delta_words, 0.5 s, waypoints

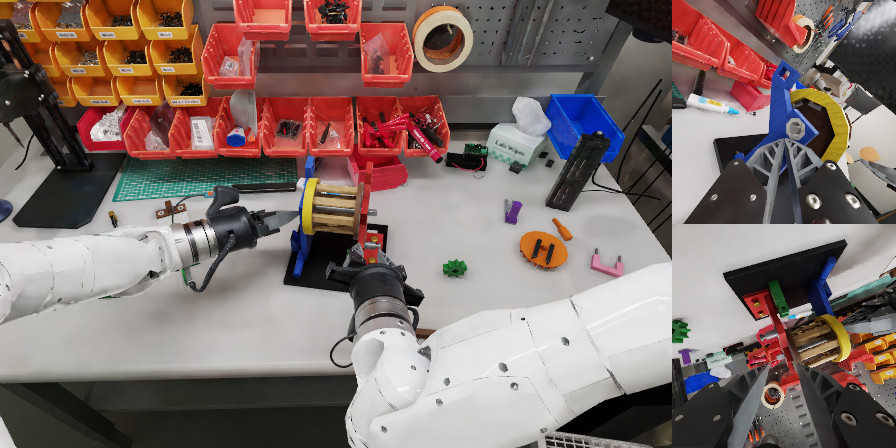R 58 514 409, -2 33 94, -93 -35 10, 34. L -79 551 518, 85 16 49, 48 -59 -65, 0. Camera 672, 0 74 67, 100 0 0

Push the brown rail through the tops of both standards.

R right 40 down 20 near 15 tipnear 11 tipleft 21 open 1 L right 0 tipleft 1
